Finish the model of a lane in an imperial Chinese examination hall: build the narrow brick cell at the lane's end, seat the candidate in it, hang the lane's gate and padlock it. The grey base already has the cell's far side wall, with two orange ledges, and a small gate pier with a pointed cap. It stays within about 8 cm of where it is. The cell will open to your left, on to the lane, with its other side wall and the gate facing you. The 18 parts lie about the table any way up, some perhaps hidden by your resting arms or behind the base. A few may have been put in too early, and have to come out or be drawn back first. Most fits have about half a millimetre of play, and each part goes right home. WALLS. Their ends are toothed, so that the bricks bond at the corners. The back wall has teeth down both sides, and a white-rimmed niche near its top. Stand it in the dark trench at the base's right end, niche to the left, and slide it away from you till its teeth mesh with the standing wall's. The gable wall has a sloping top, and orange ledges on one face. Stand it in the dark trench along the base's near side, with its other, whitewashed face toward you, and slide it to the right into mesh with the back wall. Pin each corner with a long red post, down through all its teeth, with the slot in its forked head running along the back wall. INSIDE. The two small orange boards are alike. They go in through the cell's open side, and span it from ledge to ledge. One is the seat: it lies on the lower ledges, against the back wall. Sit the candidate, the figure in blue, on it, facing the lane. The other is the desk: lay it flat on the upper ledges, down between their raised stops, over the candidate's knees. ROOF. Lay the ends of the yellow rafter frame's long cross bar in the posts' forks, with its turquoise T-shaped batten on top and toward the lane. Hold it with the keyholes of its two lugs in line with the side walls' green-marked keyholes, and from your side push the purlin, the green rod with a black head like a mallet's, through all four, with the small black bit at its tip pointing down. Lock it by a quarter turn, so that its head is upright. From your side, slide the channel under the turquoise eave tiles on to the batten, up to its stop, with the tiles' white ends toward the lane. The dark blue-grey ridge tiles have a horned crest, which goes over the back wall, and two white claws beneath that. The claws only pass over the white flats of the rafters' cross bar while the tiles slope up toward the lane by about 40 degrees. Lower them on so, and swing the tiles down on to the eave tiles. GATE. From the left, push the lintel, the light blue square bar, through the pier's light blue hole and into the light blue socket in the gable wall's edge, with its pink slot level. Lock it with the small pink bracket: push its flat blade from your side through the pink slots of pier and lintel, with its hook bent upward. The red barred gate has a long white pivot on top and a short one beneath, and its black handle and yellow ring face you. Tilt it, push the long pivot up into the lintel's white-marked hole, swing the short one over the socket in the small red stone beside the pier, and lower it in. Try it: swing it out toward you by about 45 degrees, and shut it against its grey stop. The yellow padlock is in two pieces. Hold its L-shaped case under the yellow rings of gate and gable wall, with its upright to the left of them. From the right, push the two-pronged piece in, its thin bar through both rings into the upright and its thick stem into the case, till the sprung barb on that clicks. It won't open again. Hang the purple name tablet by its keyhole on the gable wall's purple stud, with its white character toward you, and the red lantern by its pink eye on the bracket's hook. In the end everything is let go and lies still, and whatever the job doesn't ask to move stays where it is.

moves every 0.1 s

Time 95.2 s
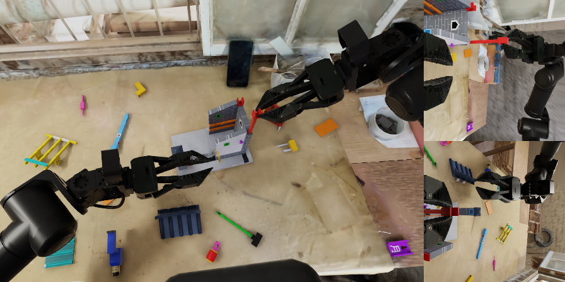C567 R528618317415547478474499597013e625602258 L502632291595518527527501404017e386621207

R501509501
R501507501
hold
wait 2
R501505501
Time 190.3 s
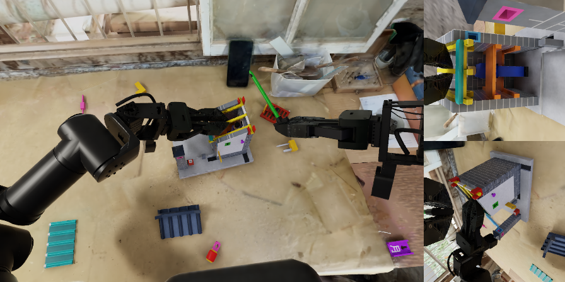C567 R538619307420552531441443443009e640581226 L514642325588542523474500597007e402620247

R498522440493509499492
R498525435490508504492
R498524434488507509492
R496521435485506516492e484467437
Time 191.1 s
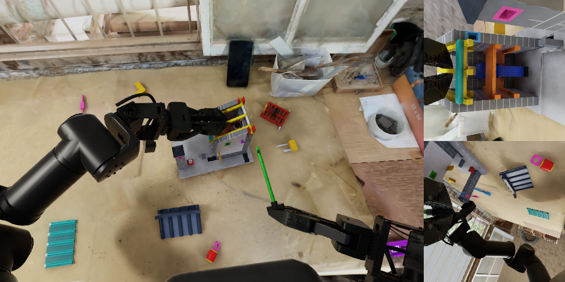C567 R532630266408519534471408474009e636569192 L514642325588542523474500597007e402620247

R473522506487503526492
R471533514487498520492
R472541514485494513492
R478535515487494509492
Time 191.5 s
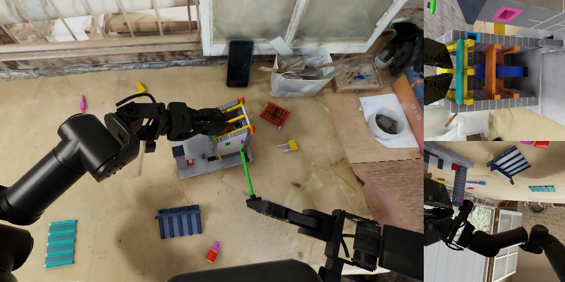C567 R522643272405503531495400492009e642586216 L514642325588542523474500597007e402620247

R483527513490495507492
R489517509494496504492
R492511505496497502492
R496503503
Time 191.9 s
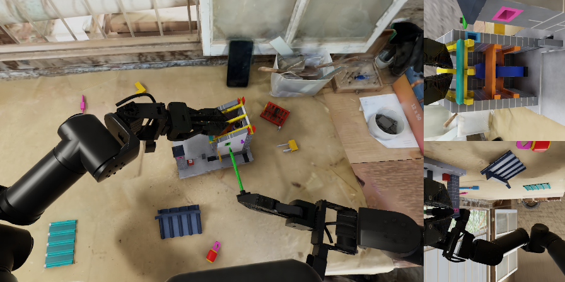C567 R519650276404501527499400501009e640594227 L514642325588542523474500597007e402620247

R498499501
R499498500
R499498500
R499498500
R499498500
hold
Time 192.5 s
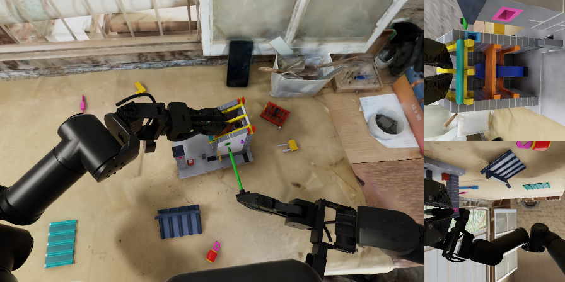C567 R518649276404500527500400501009e640594227 L514642325588542523474500597007e402620247

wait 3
R500498498497501500492
R501496497495503500492
R506491496488505501492
R511488495482508501492
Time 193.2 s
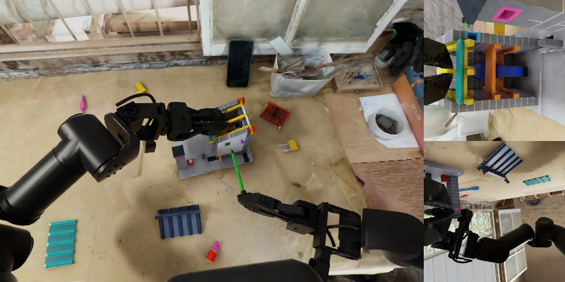C567 R520647275405503532501401514009e641591223 L514642325588542523474500597007e402620247

R519484499476508502492
R524481504471507503492
R531484513471504504492
R534488515472501506492
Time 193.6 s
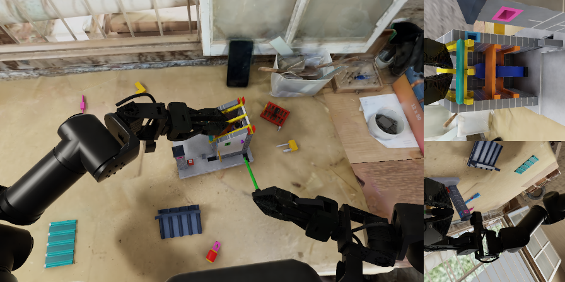C567 R529640276407512534509417554009e642584213 L514643325588542523474500597007e402620247

R537497520473499505492
R537502520473497505492
R536507521476496505492
R535510521477495505492
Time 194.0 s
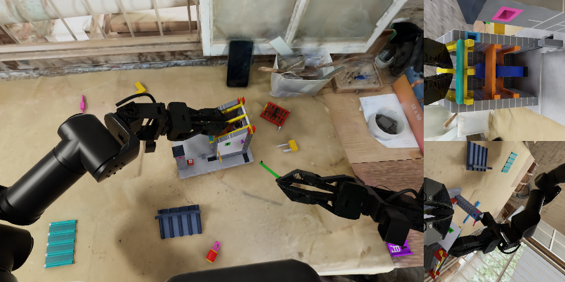C567 R543639284404516524511444582009e642584216 L514643325588542523474500597007e402620247

R534511522479495505493
R534512524480496505492
R532511526481497506493
R530508527481499508493
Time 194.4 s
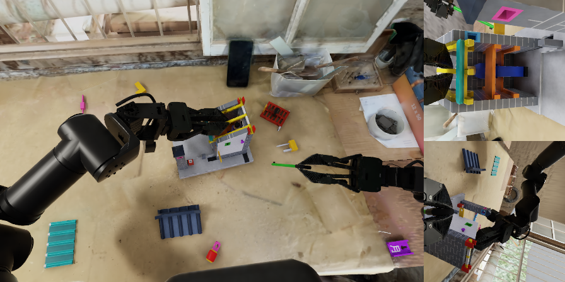C567 R557641295402512514511471595009e641590224 L514643325588542523474500597007e402620247

R523506523481500510493
R518506518480501510493
R509507509484500509493
R503506504488500507493
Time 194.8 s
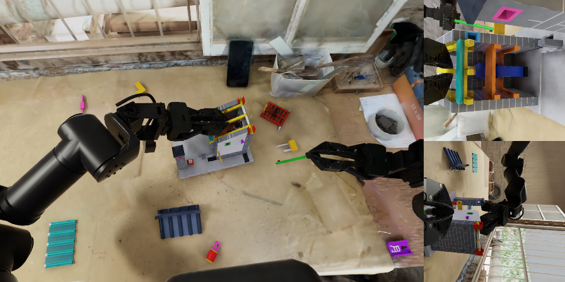C567 R563642302401501514514497599009e639595230 L514643325588542523474500597007e402620247

R500512500493500504493
R500516498497500501493
R499518497
R499515498
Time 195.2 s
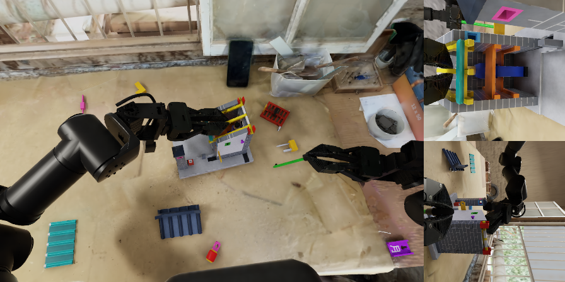C567 R563647302401500514514501599009e639597232 L514643325588542523474500597007e402620247

R500509498
R500504498
R500502498
R500502498
R500502498
R500502498
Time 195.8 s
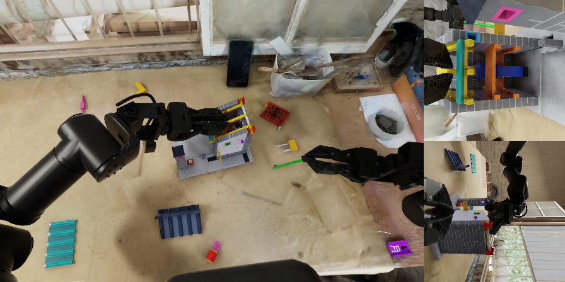C567 R563649302401500514514501599009e638598233 L514643325588542523474500597007e402620247

hold
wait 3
R503503499500500498508
R506506499500499496500
R512508500499500492500
